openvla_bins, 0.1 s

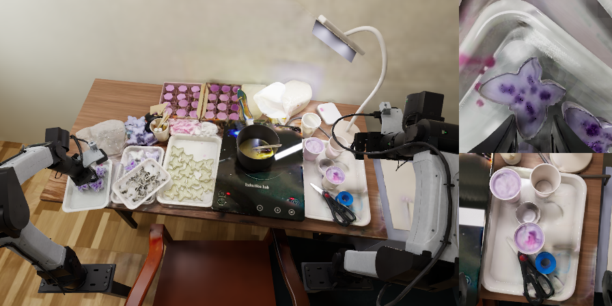R 387 -12 743, -2 6 100, 100 2 2, 98. L -491 82 981, 16 32 93, 70 63 -34, 27. Camera 916, 3 -53 -85

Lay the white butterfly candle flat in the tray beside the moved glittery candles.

128 128 128 128 128 128 255 130 121 119 134 124 125 69
